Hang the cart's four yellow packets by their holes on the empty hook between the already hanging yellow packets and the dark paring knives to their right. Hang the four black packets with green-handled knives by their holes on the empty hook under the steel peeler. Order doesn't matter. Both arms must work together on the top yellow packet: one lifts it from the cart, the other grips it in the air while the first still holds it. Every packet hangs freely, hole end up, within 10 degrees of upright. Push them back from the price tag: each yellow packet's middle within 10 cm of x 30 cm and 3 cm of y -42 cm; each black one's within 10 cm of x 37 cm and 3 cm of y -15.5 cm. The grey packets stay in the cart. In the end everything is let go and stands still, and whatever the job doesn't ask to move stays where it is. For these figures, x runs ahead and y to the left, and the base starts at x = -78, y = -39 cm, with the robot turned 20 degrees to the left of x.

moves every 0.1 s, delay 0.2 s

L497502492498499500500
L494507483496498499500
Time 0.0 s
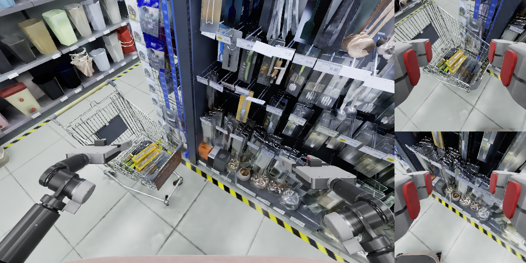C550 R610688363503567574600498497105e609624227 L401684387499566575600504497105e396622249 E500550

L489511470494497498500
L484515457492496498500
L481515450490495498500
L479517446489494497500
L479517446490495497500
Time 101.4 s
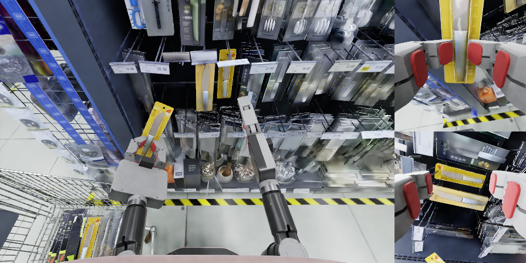C550 R539616367494505600524597497106e588624225 L454639356489529595585553493017e421622221 E500550

L539489522508509520500
L537490520508507521500
L536491518508507521500
L536491518508507521500
L534492517507507521500
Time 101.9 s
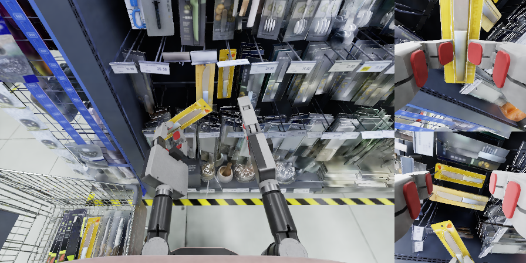C550 R539616367494505600524597497106e588624225 L476634368499514599557582489017e425621236 E500550

L532490517507506519500
L523493512506504513500
L514494508504503508500
L506497504501501504500
hold
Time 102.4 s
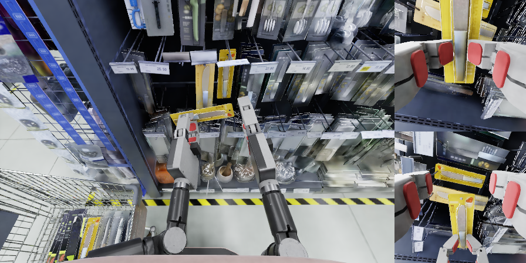C550 R540616366496505600523597496106e587624224 L492630375508502600526596496017e430616250 E500550

hold
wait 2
R493502502500500500482
R486504503500501500482
R471509505
R458512507501502500500
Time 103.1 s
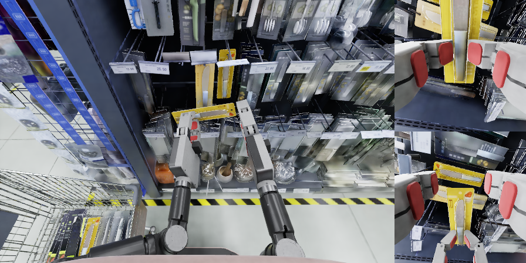C550 R538618366496505600524597496087e585623225 L493629376509502600525597496017e430615252 E500550

R457511511502503500500
R457510514501503500500
R475505514
R491499514
R499500510e502498516
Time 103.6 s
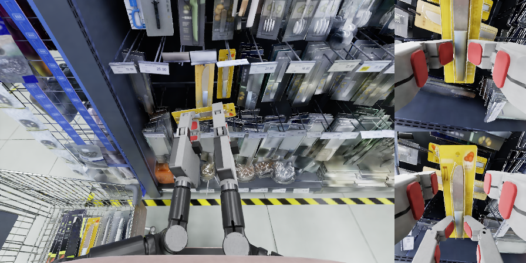C550 R518623371500504600523597496088e570618238 L493629376508502600525597496017e430615252 E500550

R499501506e505499514
R497496503
hold
hold
hold
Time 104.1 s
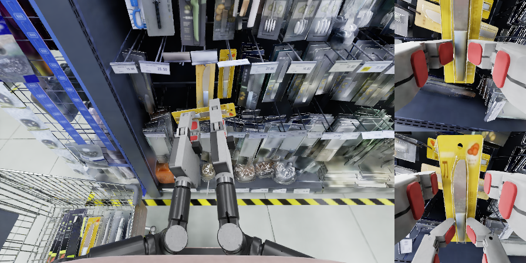C550 R516623376499504600523597496088e569616246 L492629376507502600525597496017e431615251 E500550

R500499500500500500492
R500499499500500500492
R500500499500500500491
R500499500500500500493
hold
hold
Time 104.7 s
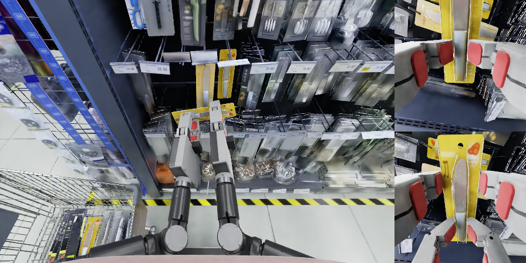C550 R516623376499504600523597497071e569616246 L492629376507502600525597496017e431615251 E500550

hold
hold
R500500501500500500491
R500500502500500500491
R500500502500500500507
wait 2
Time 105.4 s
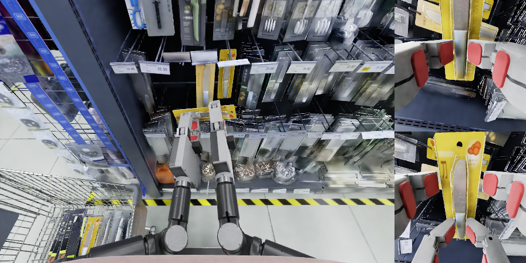C550 R516623376499504600523597497060e569616246 L492629376507502600524597497017e431615251 E500550

Re503500505
Re503500505
hold
R500500500500500500505
hold
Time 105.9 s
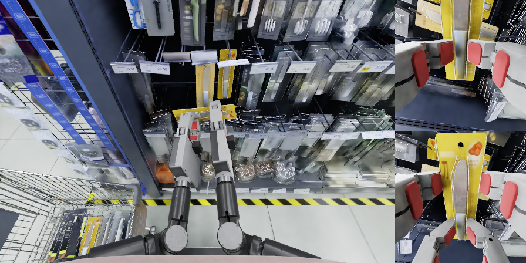C550 R516623376499504600523597497061e570616247 L492629376507502600524597497017e431615251 E500550

hold
hold
hold
L500500500500500500536
L500500499500500500536
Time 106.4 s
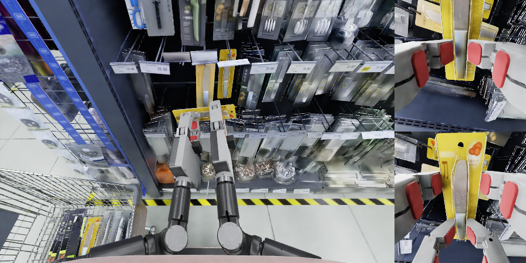C550 R516623376499504600523597496062e570616247 L492629376507502600524597497017e431615251 E500550

L500500499500500500510
L500500499
L500499494
L499500489
L493502484499499496500
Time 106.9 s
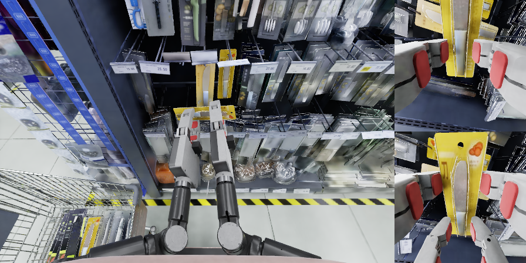C550 R516623376499504600523597497062e570616247 L492629376507502600524597496049e431616250 E500550

L486504480497498492500
L475507482495495485500
L467508485493493480500
R501499502500499497500 L466509486492494479500e491507466
R502497504501498494500 L466510486492494479500e491505466
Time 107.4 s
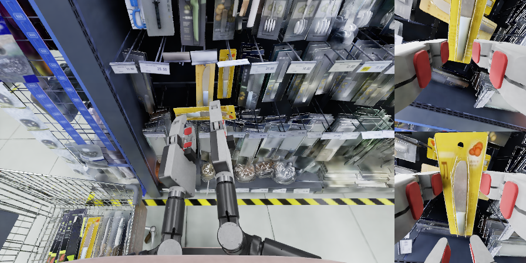C550 R516623376499504600523597497062e570616247 L483630367502506600541591493049e427619240 E500550

R503495508501496489500 L463510485492492479500
R505493511501495484500 L464508485493492479500
R507490512502495481500 L460512480493491480500
R506490513502494480500 L455513475493489480500
R507491513501494480500 L454515470494487481540
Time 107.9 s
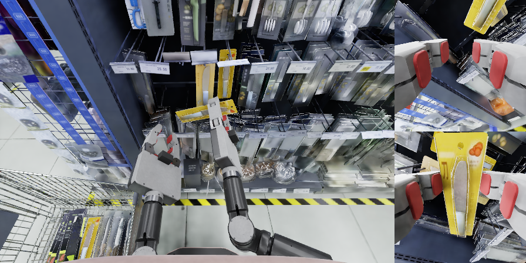C550 R517621380493503600543590500062e576618248 L464635360494521598574566490048e423621224 E500550

R507491513501494480500 L452516467494485482540
R507490513502494480500 L452515468494484482532e502489466
R507491513502494480500 L453516468494485482520e502488466
R507490513501494480500 L452518466494485482506
R507489513501494480500 L450516467494484482500
